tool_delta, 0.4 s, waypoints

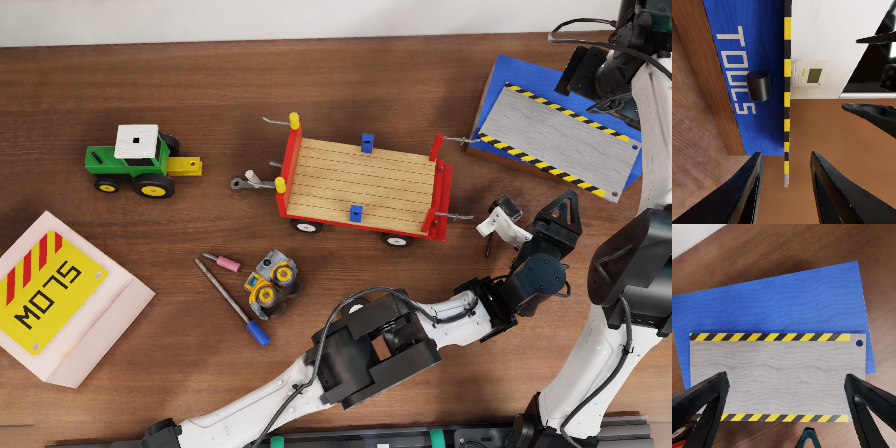R 391 703 472, 19 92 35, 87 1 -50, 85. L 361 802 347, 50 0 87, 0 -100 1, 36. Camera 898, 0 93 36, 100 0 0

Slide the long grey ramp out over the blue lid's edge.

R498500502500499501499 L495498509501500500520
